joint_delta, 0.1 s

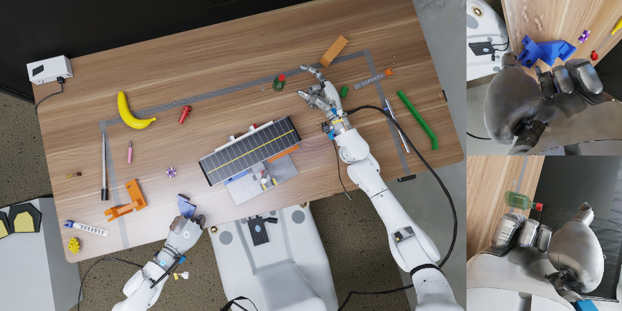R joints -46 -28 -20 -73 37 14 0, 670 -206 145, 47 88 5, -80 40 44, 95, tips -76 -113 229, -77 -227 226, -28 -145 132, -7 -147 129, 13 -153 122. L joints 114 75 -22 -117 62 -23 11, 322 260 29, 26 12 -96, 75 -65 12, 50, tips -71 139 219, -73 202 221, -33 152 123, -12 154 120, 8 159 113. Camera 404 98 1133, 10 -3 -99, -28 -96 0

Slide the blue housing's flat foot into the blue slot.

Ri500500500 L485494509505506493504456t507514497i507483498
